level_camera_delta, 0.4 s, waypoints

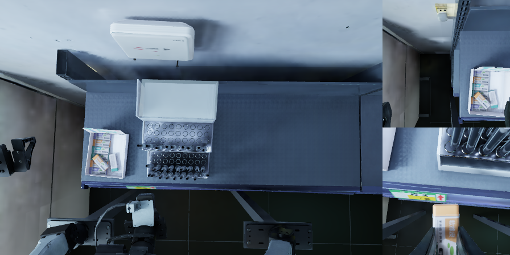R -132 810 -166, -3 86 51, 100 -2 8, 19. L -408 599 15, 0 89 46, 100 0 0, 98. Camera 900, -2 100 8, 100 2 0

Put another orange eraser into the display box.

R401499559506481500481 L500500500500500500501
